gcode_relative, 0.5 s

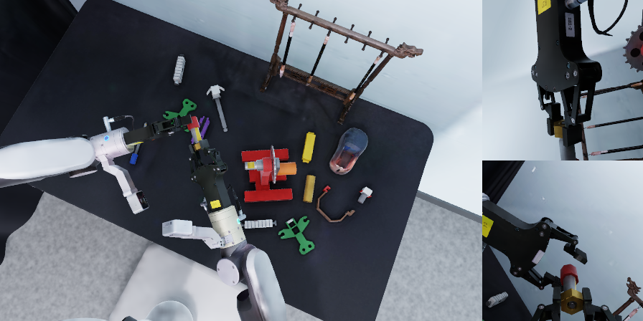R 458 76 307, 66 73 19, 46 -59 67, 23. L 494 126 316, 67 -73 17, 28 4 -96, 48. Camera 321 -96 1029, 21 11 -97, 48 -88 0

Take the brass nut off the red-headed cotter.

T1 G91 G1 X1.0 Y-0.5 Z0.3 A24.0 B22.2 C11.7 S0.0
T2 G91 G1 X0.0 Y0.0 Z0.0 A0.0 B0.0 C0.0 S48.7
